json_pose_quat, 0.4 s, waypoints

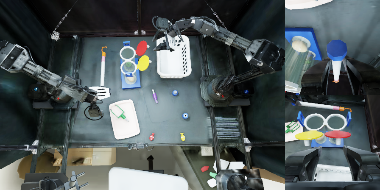R 172 -75 273, -4 73 -68, 100 7 1, 45. L -24 209 152, 37 -11 -92, -3 99 -13, 18. Camera -320 -10 1021, 29 0 -96, -1 -100 0
{"right": {"position": [0.172, -0.075, 0.273], "rotation": [0.287, -0.625, -0.672, -0.276], "gripper": 0.045}, "left": {"position": [-0.024, 0.209, 0.152], "rotation": [0.189, -0.027, 0.980, -0.062], "gripper": 0.018}}

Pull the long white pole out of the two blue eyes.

{"right": {"position": [0.075, -0.067, 0.303], "rotation": [0.122, -0.608, -0.730, -0.288], "gripper": 0.046}, "left": {"position": [-0.068, 0.145, 0.266], "rotation": [0.105, -0.145, 0.966, -0.186], "gripper": 0.000}}
